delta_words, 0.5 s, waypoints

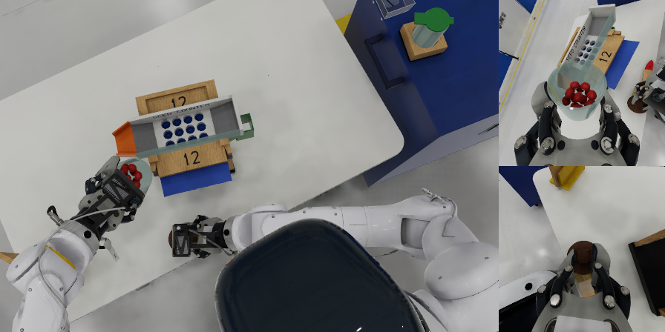R -154 1209 82, -81 58 -2, -3 -1 100, 27. L -224 972 183, 42 49 77, 64 44 -63, 75. Camera 1299, 0 98 20, 100 0 0

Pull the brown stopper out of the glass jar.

R left 53 down 21 near 6 tipaway 0 close 27 L right 24 away 78 tipaway 2 tipleft 13 close 40
